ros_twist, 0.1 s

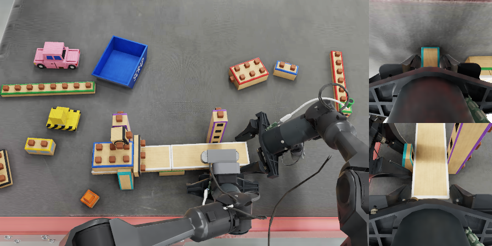R 324 -192 38, -2 63 -77, 100 3 0, 63. L 268 -123 22, 58 1 -81, 0 100 1, 31. Camera -6 -4 840, 46 -5 -88, -4 -100 3

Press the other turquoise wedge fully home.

right_twist: {linear: {x: -0.018, y: -0.013, z: -0.019}, angular: {x: -0.04, y: 0.03, z: 0.04}}
right_gripper: {position: 0.023}
left_twist: {linear: {x: 0.020, y: 0.009, z: 0.020}, angular: {x: 0.04, y: -0.11, z: -0.02}}
left_gripper: {position: 0.000}
